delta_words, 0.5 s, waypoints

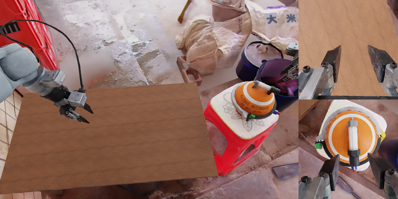R 514 637 466, -17 98 10, 52 0 85, 44. L -221 670 311, 42 91 -9, -21 0 -98, 39. Camera 1381, 0 87 50, 100 0 0

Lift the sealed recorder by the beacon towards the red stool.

done
